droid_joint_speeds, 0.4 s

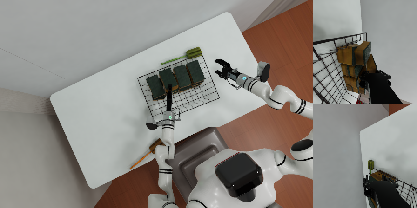R joints 2 74 -118 -116 23 40 144, 421 -258 165, 75 21 -63, -66 11 -75, 61. L joints -4 -124 122 81 -17 -6 -93, 448 -5 135, 79 -53 -31, 33 -5 94, 26. Camera 329 139 1225, 7 -4 -100, -49 -87 0

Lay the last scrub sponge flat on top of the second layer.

[0.64, -0.39, -0.31, 0.71, 1.13, -0.21, -0.33, 0.00, -0.05, 0.03, 0.02, -0.07, -0.04, 0.06, -0.03, 0.29]
